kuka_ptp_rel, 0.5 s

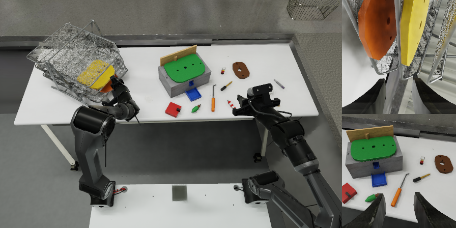R joints 16 45 -41 -2 30 2, 261 -228 285, 85 20 -48, 23 -97 1, 32. L joints -21 110 -48 -59 -50 -73, 454 266 126, 88 36 -31, 20 31 93, 32. Camera -141 47 895, 49 -2 -87, -3 -100 1

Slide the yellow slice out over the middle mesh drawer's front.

R: PTP_REL {A1 0.03, A2 0.00, A3 0.00, A4 -0.06, A5 0.01, A6 0.06}
R: GRIP(32.5)
L: PTP_REL {A1 3.23, A2 0.77, A3 0.32, A4 3.79, A5 1.01, A6 -2.16}
L: GRIP(33.6)
